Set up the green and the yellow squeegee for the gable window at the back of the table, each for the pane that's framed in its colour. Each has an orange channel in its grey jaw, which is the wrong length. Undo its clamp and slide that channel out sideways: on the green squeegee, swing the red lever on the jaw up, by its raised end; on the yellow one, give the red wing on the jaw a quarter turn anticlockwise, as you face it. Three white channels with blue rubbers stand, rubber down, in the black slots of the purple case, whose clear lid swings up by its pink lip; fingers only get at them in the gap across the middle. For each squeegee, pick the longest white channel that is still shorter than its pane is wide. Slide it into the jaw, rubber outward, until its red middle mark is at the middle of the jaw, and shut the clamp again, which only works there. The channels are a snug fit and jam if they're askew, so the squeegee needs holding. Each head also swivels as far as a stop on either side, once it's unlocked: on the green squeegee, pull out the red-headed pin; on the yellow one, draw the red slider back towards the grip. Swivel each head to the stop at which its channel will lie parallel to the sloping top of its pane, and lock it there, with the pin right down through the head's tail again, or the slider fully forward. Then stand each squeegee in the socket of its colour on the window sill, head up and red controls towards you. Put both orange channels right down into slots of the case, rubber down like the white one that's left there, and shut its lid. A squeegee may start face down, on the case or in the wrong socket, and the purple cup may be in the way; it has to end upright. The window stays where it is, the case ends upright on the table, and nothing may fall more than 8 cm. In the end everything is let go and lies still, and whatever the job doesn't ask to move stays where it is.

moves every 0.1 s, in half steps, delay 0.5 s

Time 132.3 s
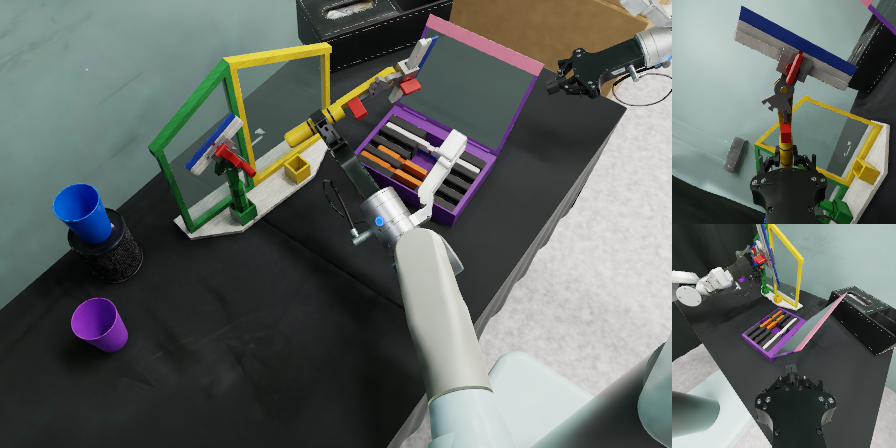C559 R590675422414550493493501600000e685577400 L496659393444478580523588541022e544661263

L492530511518500462490e507498519
L492530511516500462490e502496516
L494524513515500466490
L492526515517500466490
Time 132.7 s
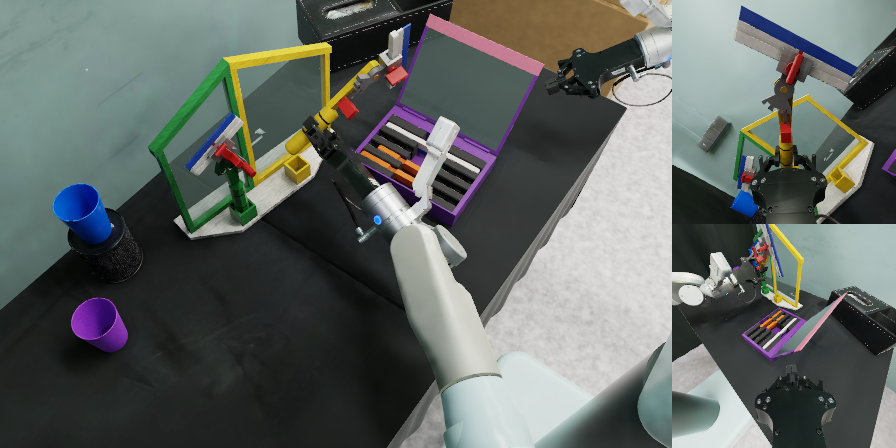C559 R590674422414550494493501600000e686578399 L493664395438484577545573551022e549662268

Re509510497 L490528513518500464490
Re511510496 L490530511516500464490e496496514
R498496502 L492526511517500466490e490494513
L497512510509500481490
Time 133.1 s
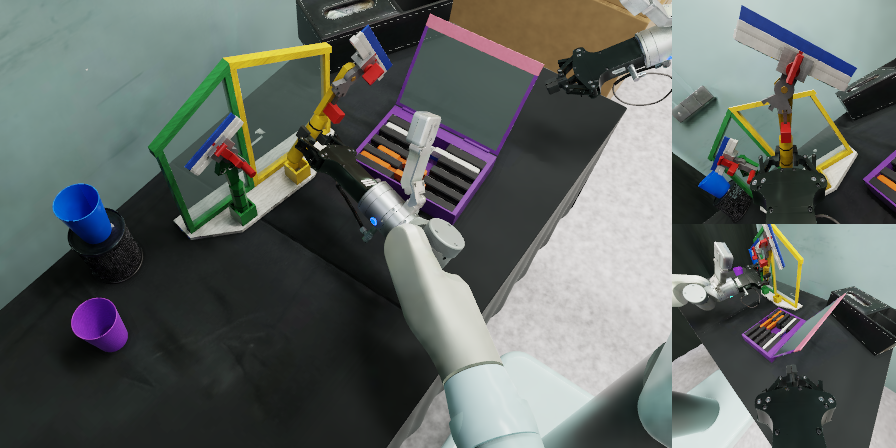C559 R590674422414550494493501600000e687578399 L491670397435493575562552559022e551662271

L497512508506500485490
L497512508511502481490
L495514505511500481490e485494504
L495510505508500485490e479492503
